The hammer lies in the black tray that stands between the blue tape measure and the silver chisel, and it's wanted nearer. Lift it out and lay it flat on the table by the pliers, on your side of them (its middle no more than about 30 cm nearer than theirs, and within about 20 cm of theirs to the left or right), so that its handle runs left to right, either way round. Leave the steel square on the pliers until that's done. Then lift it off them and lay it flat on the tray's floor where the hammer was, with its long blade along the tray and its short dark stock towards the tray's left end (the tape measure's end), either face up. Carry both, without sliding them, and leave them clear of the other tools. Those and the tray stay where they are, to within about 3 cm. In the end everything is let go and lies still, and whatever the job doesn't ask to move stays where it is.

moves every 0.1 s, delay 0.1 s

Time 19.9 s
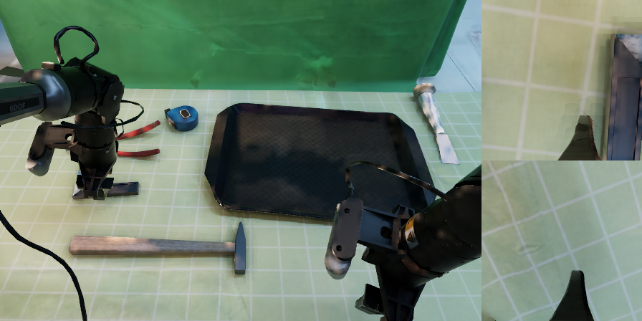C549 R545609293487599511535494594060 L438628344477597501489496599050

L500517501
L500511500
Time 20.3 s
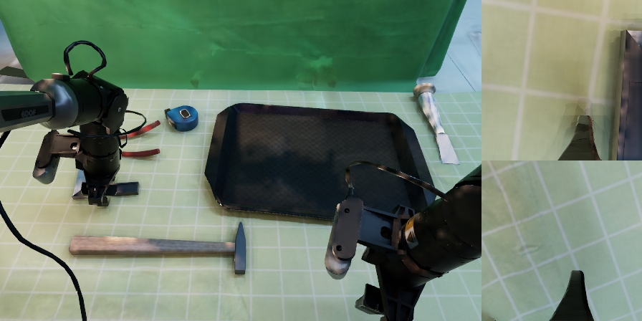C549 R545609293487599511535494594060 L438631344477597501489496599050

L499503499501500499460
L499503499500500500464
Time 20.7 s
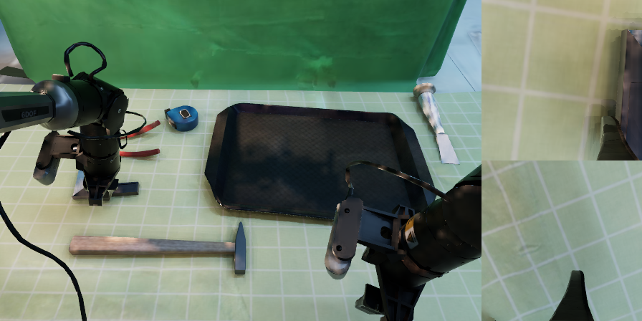C549 R545609293487599511535494594060 L438631344478597502489496599023

L499502499500500500477
L499493498
L499484498
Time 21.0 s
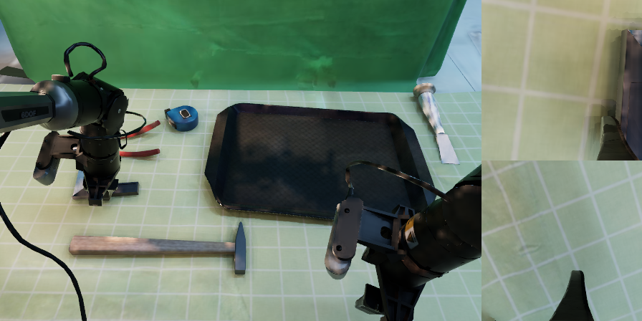C549 R545609293487599511535494594060 L438631344477597502489496599023

L500474500
L500463500
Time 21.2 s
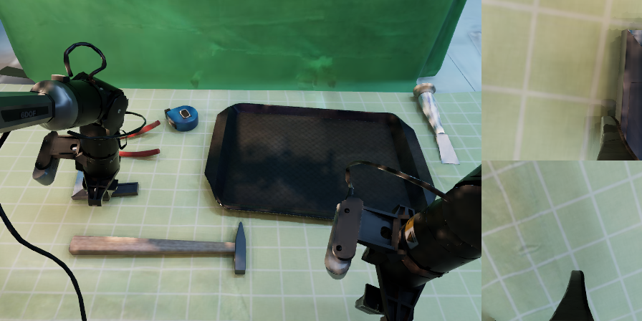C549 R545609293487599511535494594060 L437629343477597500489498599023

L502458503
L502457504
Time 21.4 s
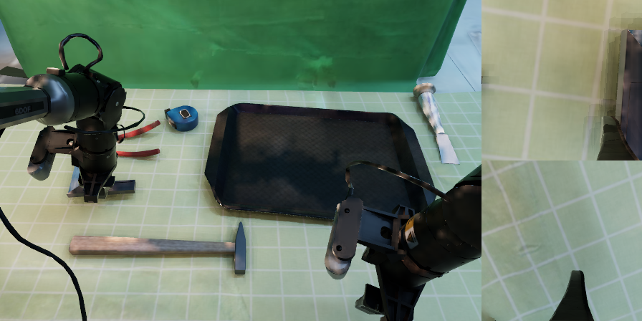C549 R545609293487599511535494594060 L437625343476597500489497599023

L502469504
L502479503
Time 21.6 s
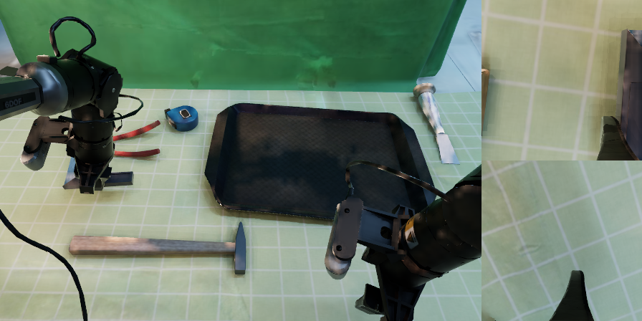C549 R545609293487599511535494594060 L437620344476597500489497599023

L503486503
L503488503
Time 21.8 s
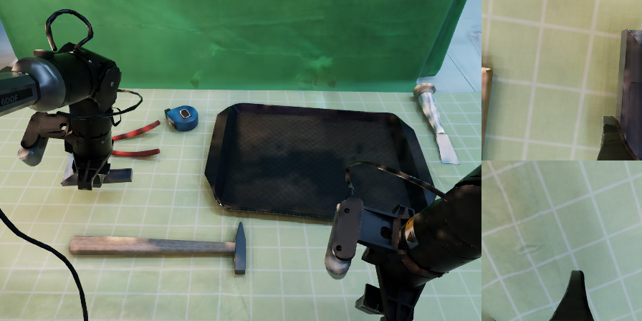C549 R545609293487599511535494594060 L437620344476597500489498599023

L502488503
L502489503
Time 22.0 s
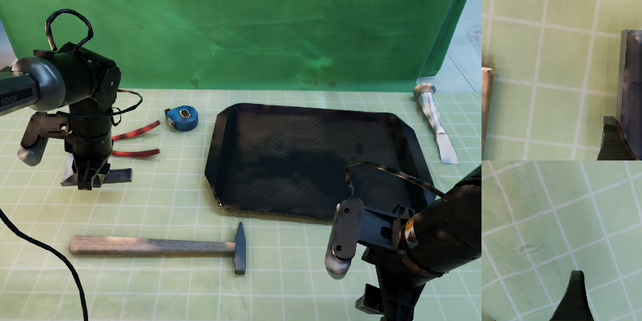C549 R545609293487599511535494594060 L438619344477597500489497599023

L502490503
L501494502
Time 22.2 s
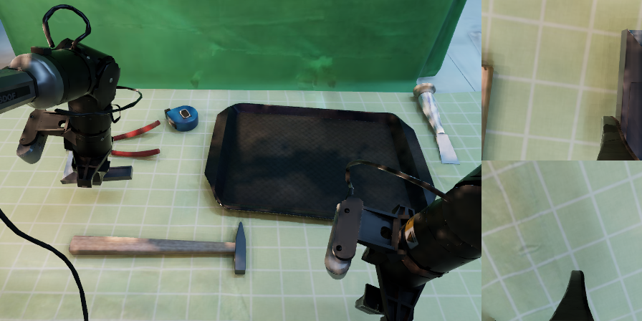C549 R545609293487599511535494594060 L438617344477597501489496599023

L500497501
hold
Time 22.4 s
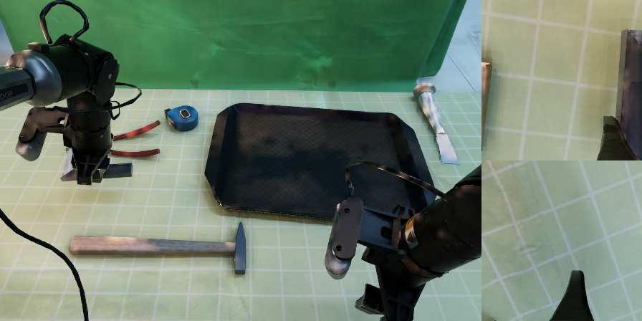C549 R545609293487599511535494594060 L438617344477597501489496599023

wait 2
L509500501501506500490
L518500501501513500490
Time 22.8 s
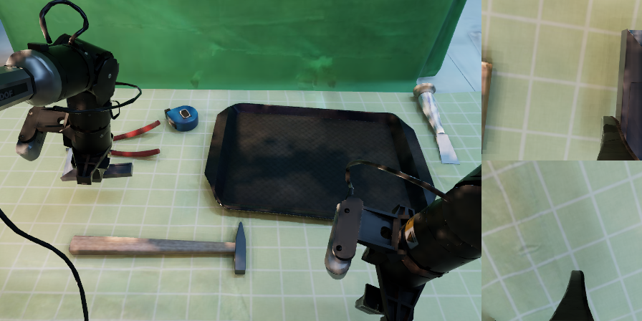C549 R545609293487599511535494594060 L438617344477597502490496599023

L527500502501519501490
L533501503501524501490
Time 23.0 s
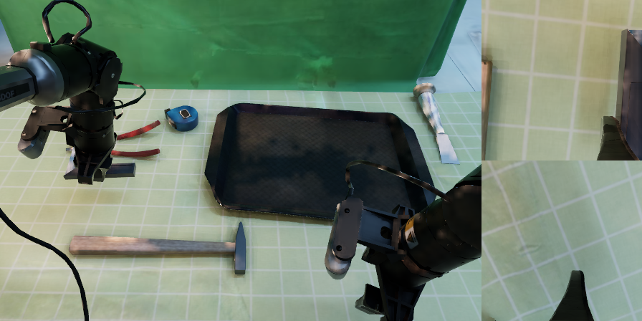C549 R545609293487599511535494594060 L442616344478597503499496600023

L535502504501525501490
L533502505502526502490
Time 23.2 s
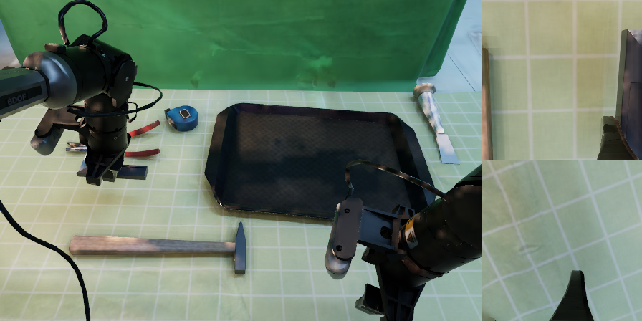C549 R545609293487599511535494594060 L448616345479598506513497599023

L532502506502526502490
L533502507502526502490
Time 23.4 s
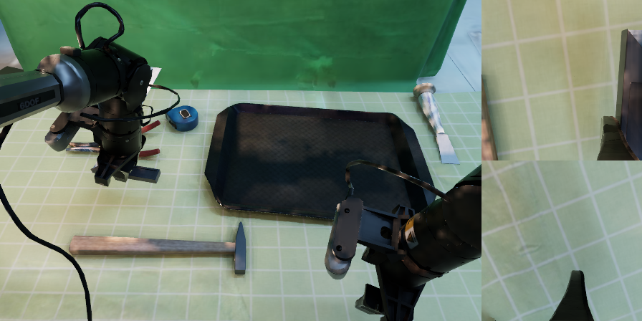C549 R545609293487599511535494594060 L454616345480597510526496596023

L533502508502526502490
L534502510502526502490
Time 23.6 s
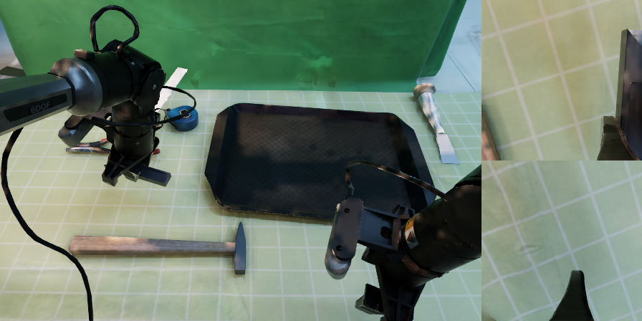C549 R545609293487599511535494594060 L460615346481597513543496590023

L534502512502526502490
L534503512502527502490
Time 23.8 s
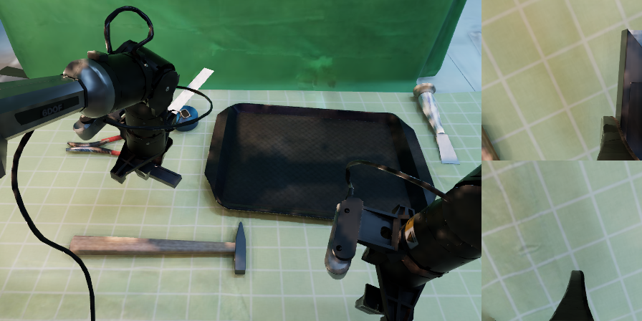C549 R545609293487599511535494594060 L466615347483597516555496583023

L534503512502527502490
L535504513503526501490
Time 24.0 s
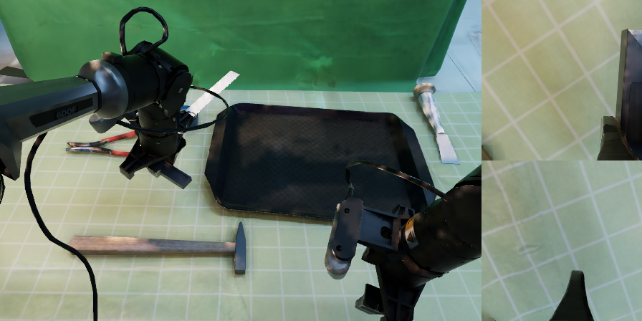C549 R545609293487599511535494594060 L469615348484597518564496577023

L536504513503526501490
L536504513502526501490
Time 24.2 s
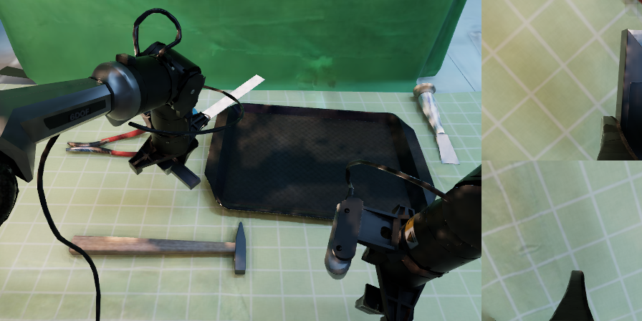C549 R545609293487599511535494594060 L476615350487597522576496564023

L537503514502526501490
L538503514502526500490
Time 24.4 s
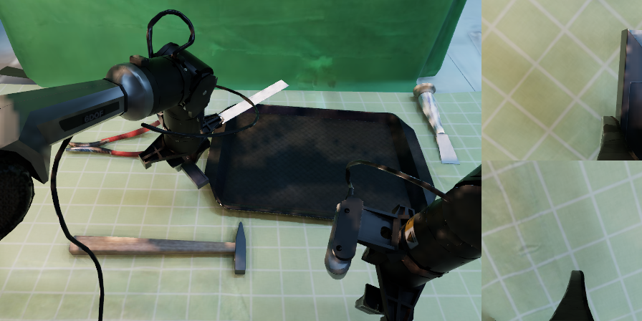C549 R545609293487599511535494594060 L480615351489597523583496556023

L538504513502526500490
L538504513501526500490
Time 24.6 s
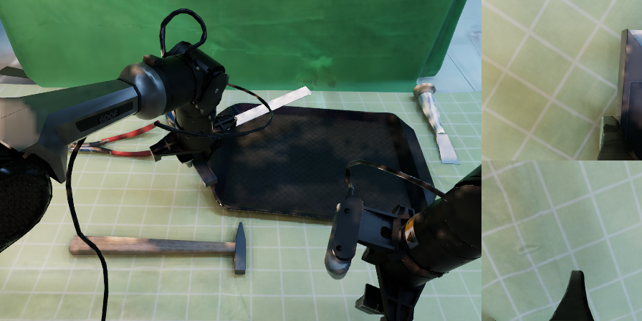C549 R545609293487599511535494594060 L487615354492596525592497540023

L538504514501526500490
L538503514501526500490
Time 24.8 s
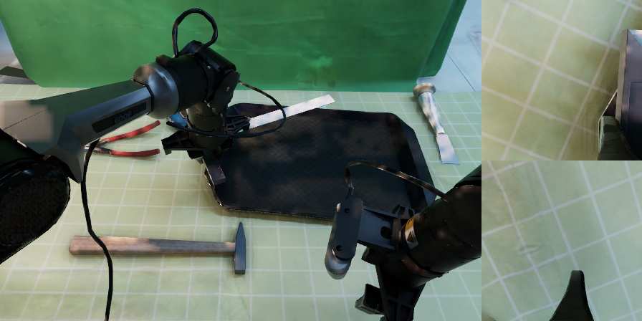C549 R545609293487599511535494594060 L493616356497596527596496526023

L537505512501525501490
L536507512500525501490
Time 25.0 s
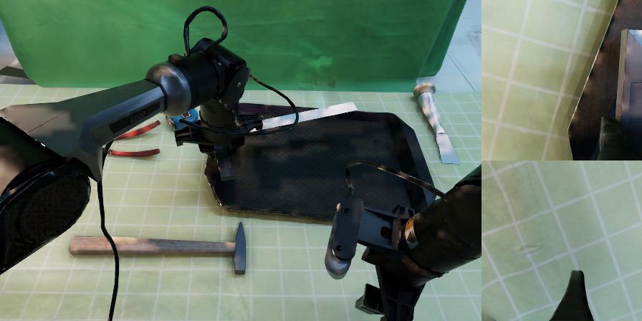C549 R545609293487599511535494594060 L497616358499596527599496516023

L533519509497523502490
L528529507495520503490
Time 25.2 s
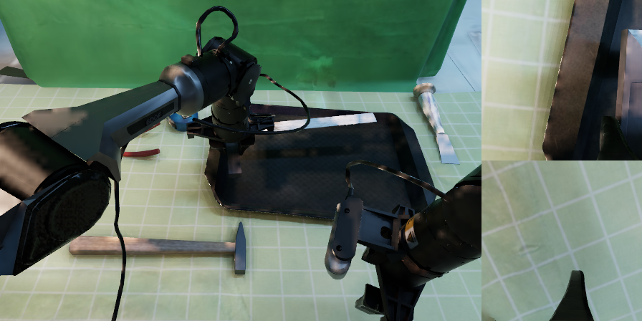C549 R545609293487599511535494594060 L503618361502597526600498500023

L519534503494513504490
L511535500494507504490
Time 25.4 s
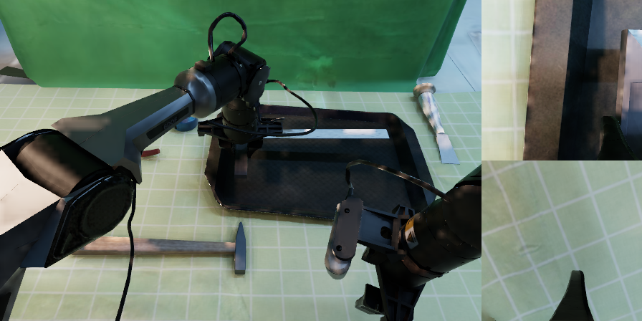C549 R545609293487599511535494594060 L505624361501598522600501493023

L506528499496502502490
L504521499
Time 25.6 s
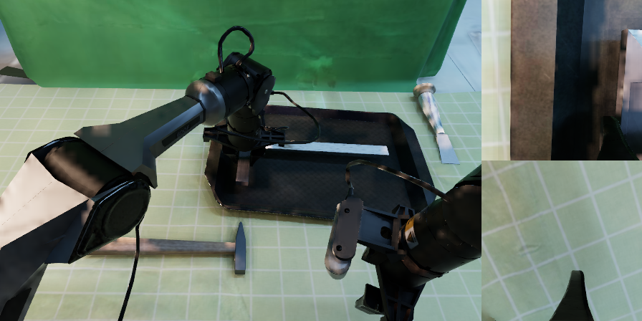C549 R545609293487599511535494594060 L505628361499598519600503492023

L505512500
L505507500
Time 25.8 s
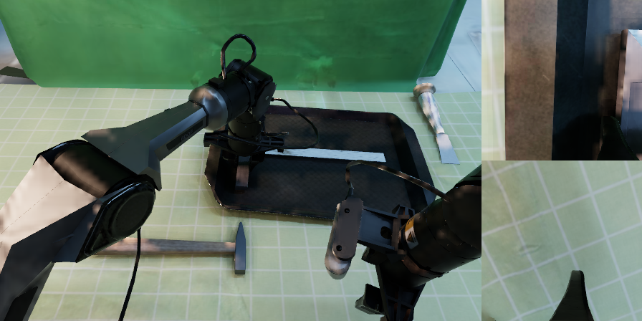C549 R545609293487599511535494594060 L505629361499598519600503492023

L505506501501500498519
L505506500501500498519
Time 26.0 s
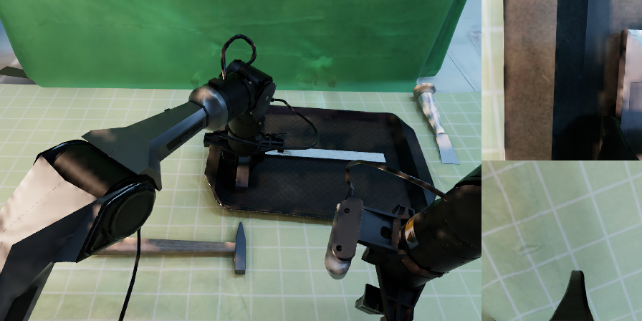C549 R545609293487599511535494594060 L505629361499598519600503492026

L505504500501500498515
L504503499
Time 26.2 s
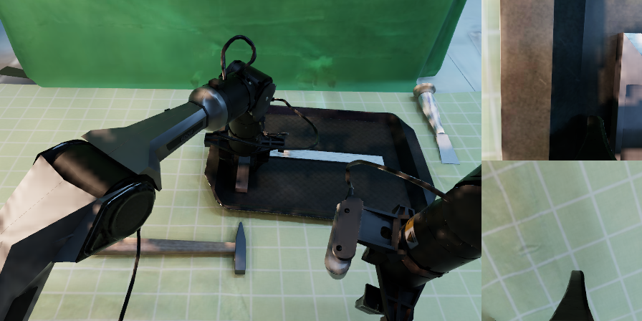C549 R545609293487599511535494594060 L506629361500598520600502491040

L502491497501500499500
L500479495502500498500
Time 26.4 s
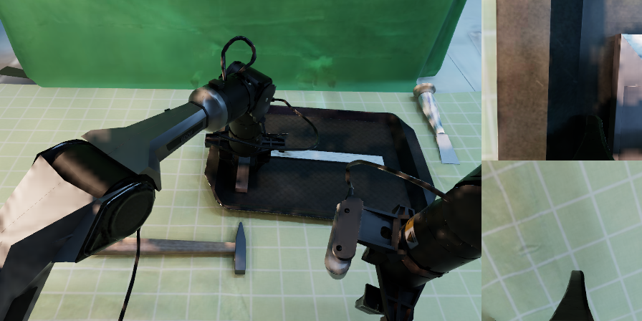C549 R545609293487599511535494594060 L506629361501598520600501491041

L497468492503500497500
L495463490504500497500
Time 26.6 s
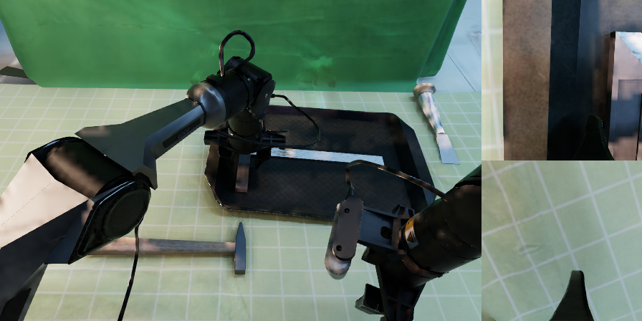C549 R545609293487599511535494594060 L505622360502597523600500491041

L493462487504500497500
L492463485504500497500
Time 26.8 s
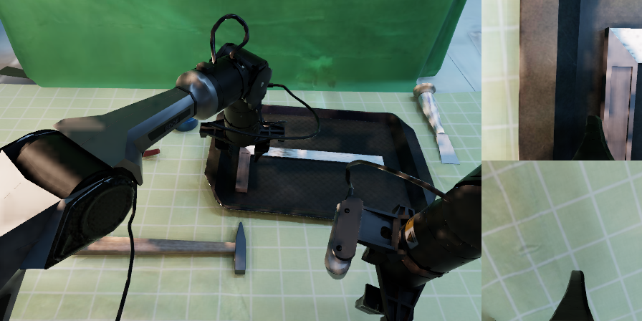C549 R545609293487599511535494594060 L504616358504597524600498491041

L492466484504500498529
L492469484503500498529
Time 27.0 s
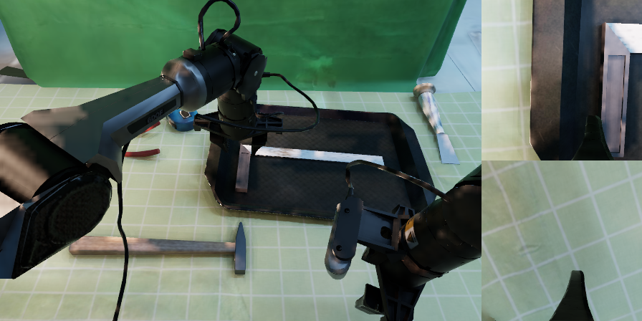C549 R545609293487599511535494594060 L503610356505596527600497491054

L495482490502500499515
L498494495
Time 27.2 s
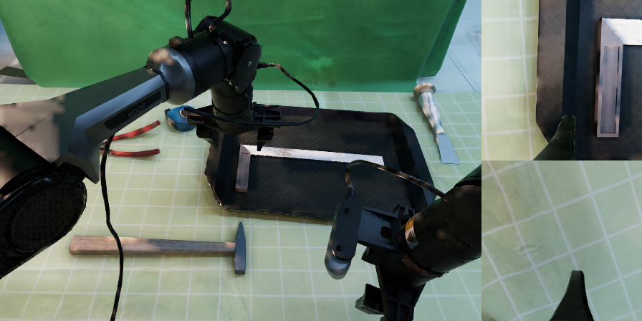C549 R545609293487599511535494594060 L502604354507596528600495491069

L499502498
L500504499
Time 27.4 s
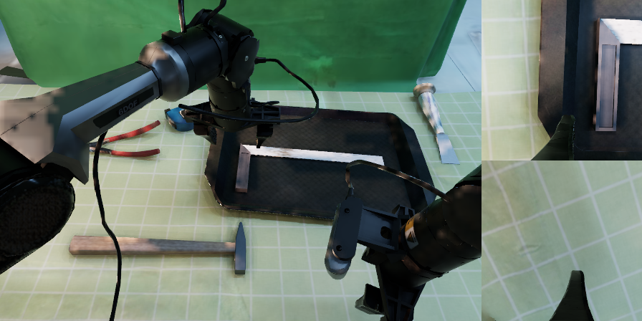C549 R545609293487599511535494594060 L502604353507596528600495491069

L500503500
L500503500
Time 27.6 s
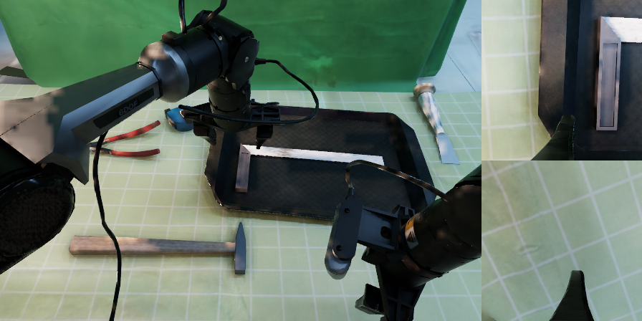C549 R545609293487599511535494594060 L502604353507596528600495491069

L500503500
L500502500
hold
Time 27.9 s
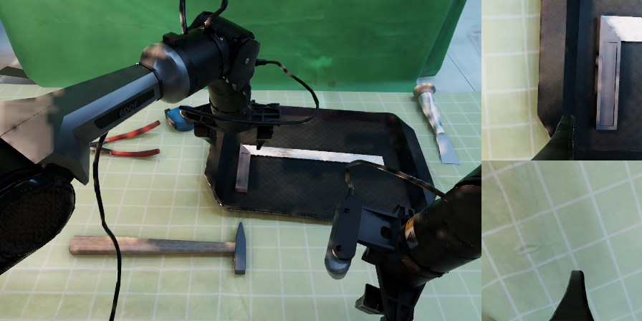C549 R545609293487599511535494594060 L502605353507596528600496491069

hold
hold
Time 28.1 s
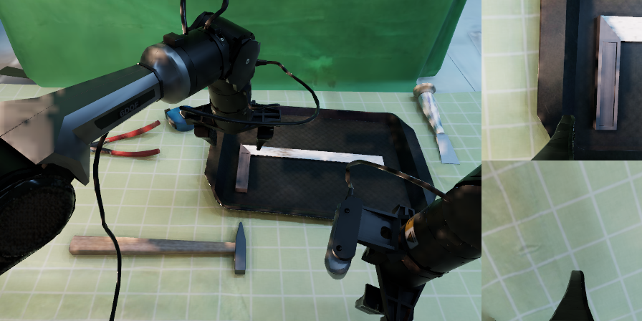C549 R545609293487599511535494594060 L502605353507596528600496491069

hold
hold
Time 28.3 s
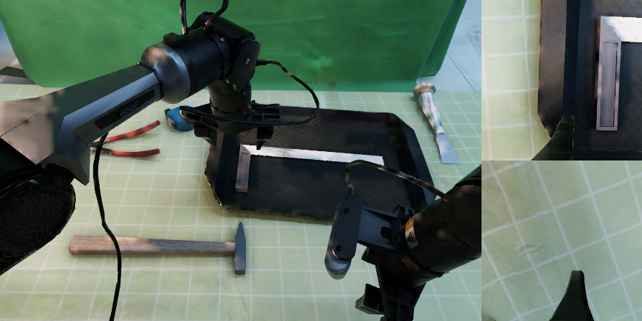C549 R545609293487599511535494594060 L502605353507596528600496491069

hold
hold
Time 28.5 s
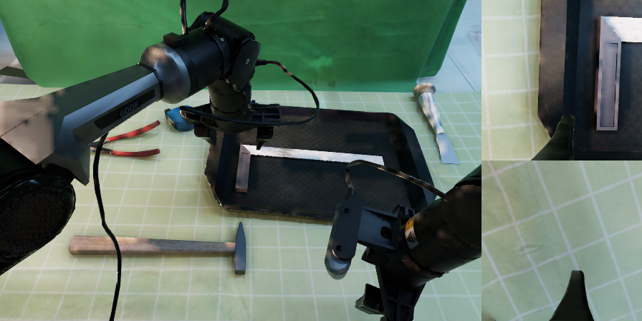C549 R545609293487599511535494594060 L502605353506596528600496491069

hold
hold
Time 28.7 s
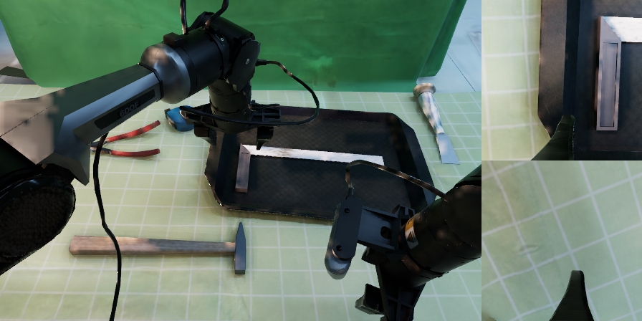C549 R545609293487599511535494594060 L502605353506596528600496491069

hold
hold
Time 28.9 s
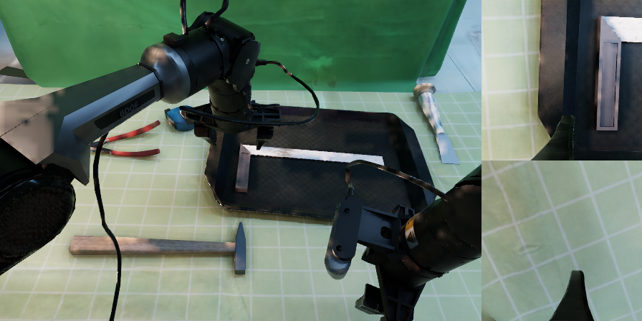C549 R545609293487599511535494594060 L502605353506596528600496491069

hold
hold
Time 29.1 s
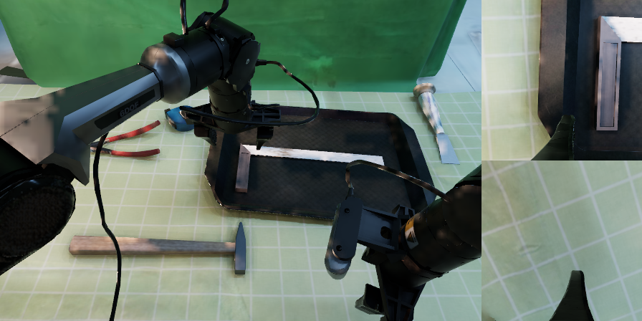C549 R545609293487599511535494594060 L502605353506596528600496491069

done
